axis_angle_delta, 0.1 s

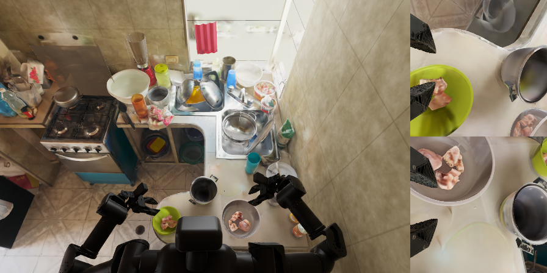R 377 -271 130, -2 54 -84, 97 -18 -14, 50. L 331 251 92, 12 -60 -79, -88 -44 20, 45. Camera -86 -39 1411, 57 2 -82, 1 -100 -1

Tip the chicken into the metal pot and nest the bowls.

right position: 0.0 -0.1 0.0; rotation: -0.55 0.51 0.66 0.2; gripper: 5.0
left gripper: 4.4
